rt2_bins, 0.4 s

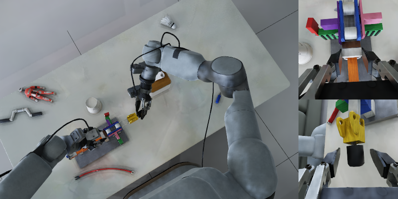R 383 -81 106, -52 50 -70, 82 5 -57, 57. L 375 110 110, 2 -50 -86, -100 -4 0, 34. Camera 143 0 1365, 21 -12 -97, -48 -88 0

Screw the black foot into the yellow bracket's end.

0 128 128 127 134 115 127 107 128 128 128 128 128 128 255
